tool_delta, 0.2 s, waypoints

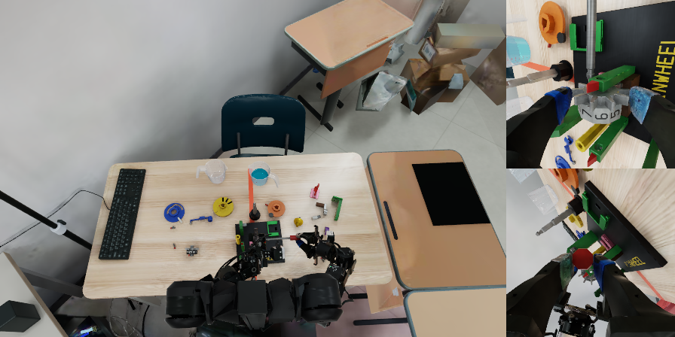R 152 1150 353, -72 47 51, 5 78 -63, 18. L 15 1151 333, 21 78 59, 6 59 -81, 56. Camera 1242, -1 87 50, 100 2 0

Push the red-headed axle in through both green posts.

R496502501498496501486 L500500500500499500486
